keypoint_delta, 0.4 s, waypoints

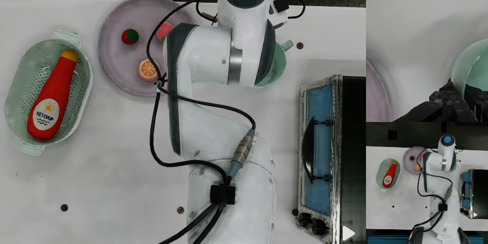R 149 989 208, 14 99 -4, 91 -14 -38, 5. Camera 1061, 2 100 4, 100 -2 0

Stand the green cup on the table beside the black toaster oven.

R498513510495500499486503504
